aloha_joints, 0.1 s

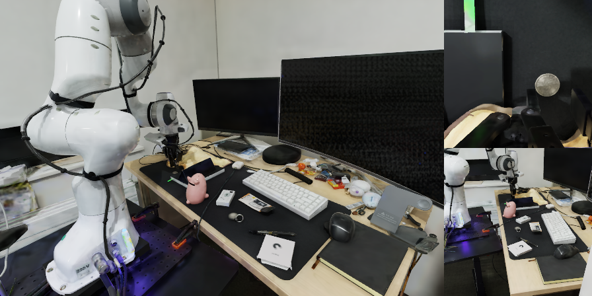R joints 27 19 0 -138 -4 157 38, 440 230 39, 0 0 -100, 15 99 0, 33. Camera -214 -557 488, 75 56 -35, 59 -81 -4
[0.479, 0.326, -0.006, -2.403, -0.063, 2.736, 0.658, 0.37]

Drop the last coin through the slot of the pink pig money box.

[0.494, 0.364, -0.010, -2.426, -0.068, 2.795, 0.677, 0.38]
